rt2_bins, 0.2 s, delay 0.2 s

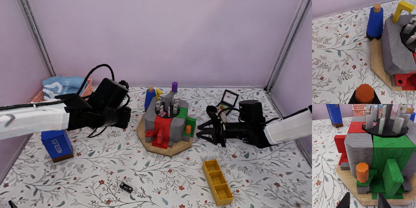R 348 -141 102, 26 91 -32, 96 -27 0, 35. L 347 140 187, 74 -17 -65, -27 -96 -5, 17. Camera -171 12 679, 76 2 -65, 2 -100 0

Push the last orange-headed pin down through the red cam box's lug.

0 128 128 128 128 128 128 159 129 103 113 118 112 128 255
